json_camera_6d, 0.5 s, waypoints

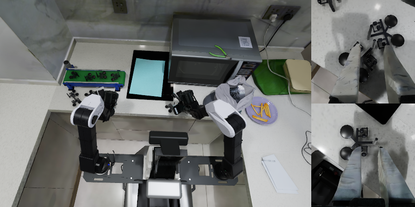R 125 8 1022, -36 -13 92, 84 -47 26, 23. L -305 -19 1028, -35 -32 88, 90 -37 23, 27. Camera 970, 2 -46 -89
{"right": {"position": [0.125, 0.008, 1.022], "rotation": [-0.400, -0.873, -0.280, 0.844, -0.470, 0.259], "gripper": 0.023}, "left": {"position": [-0.305, -0.019, 1.028], "rotation": [-0.252, -0.874, -0.416, 0.901, -0.369, 0.230], "gripper": 0.027}}

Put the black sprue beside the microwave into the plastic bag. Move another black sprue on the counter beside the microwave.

{"right": {"position": [0.117, 0.001, 1.050], "rotation": [-0.399, -0.874, -0.277, 0.846, -0.468, 0.256], "gripper": 0.024}, "left": {"position": [-0.313, -0.024, 1.052], "rotation": [-0.251, -0.873, -0.419, 0.902, -0.368, 0.227], "gripper": 0.027}}
